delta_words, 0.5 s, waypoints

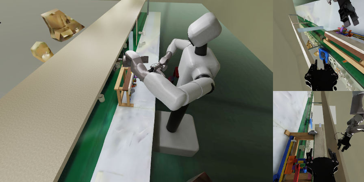R 44 662 830, -78 -1 -63, 1 -100 0, 69. L -92 493 821, -22 50 84, 1 86 -51, 25. Camera 906, 0 71 70, 100 0 0

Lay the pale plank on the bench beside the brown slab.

R right 16 down 1 near 3 tipaway 0 open 1 L right 0 tipaway 0
